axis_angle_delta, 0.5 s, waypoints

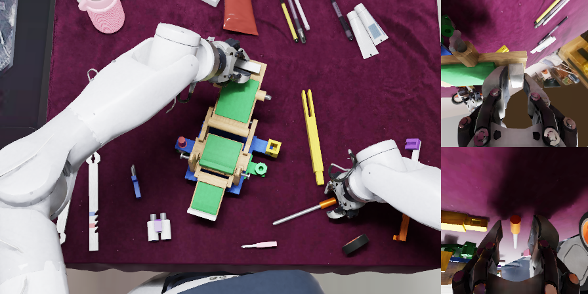R 320 -225 18, -8 21 -98, -92 -38 0, 39. L 574 -16 188, 28 -52 -81, 85 -25 46, 19. Camera 118 21 1326, 24 0 -97, 2 -100 0

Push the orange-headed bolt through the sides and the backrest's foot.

right position: 0.0 0.0 -0.2; rotation: -0.89 -0.46 -0.07 0.1; gripper: 0.0
left position: 0.0 0.0 0.0; rotation: -0.16 -0.32 -0.93 0.1; gripper: 0.0
